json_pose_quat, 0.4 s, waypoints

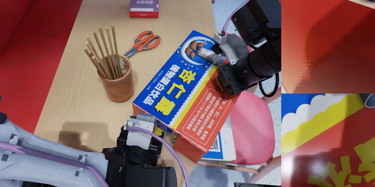R 256 -167 152, 30 16 -94, 48 -88 0, 0. L 152 33 64, 88 -15 -45, -17 -99 1, 53. Camera -39 6 581, 50 8 -86, 8 -100 -5
{"right": {"position": [0.256, -0.167, 0.152], "rotation": [0.042, -0.954, -0.246, -0.166], "gripper": 0.000}, "left": {"position": [0.152, 0.033, 0.064], "rotation": [0.049, 0.847, -0.068, 0.525], "gripper": 0.053}}

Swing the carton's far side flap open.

{"right": {"position": [0.256, -0.167, 0.151]}, "left": {"position": [0.133, 0.078, 0.081], "rotation": [0.032, 0.856, -0.067, 0.512]}}
